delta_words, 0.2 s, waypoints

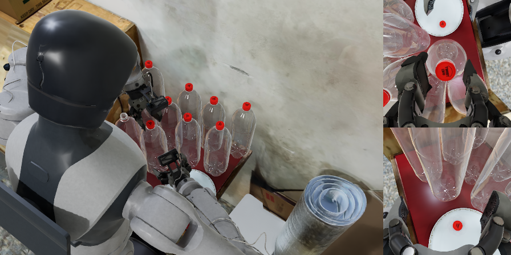R -89 1163 639, -47 37 80, 86 0 50, 109. L -144 1025 720, 32 85 -41, -78 0 -62, 47. Camera 1356, 0 82 57, 100 0 0

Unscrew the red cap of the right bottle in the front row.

R left 6 up 32 away 12 tipaway 5 ccw 2 tipleft 3 open 1 L left 3 down 2 away 5 tipaway 1 tipleft 1 close 1
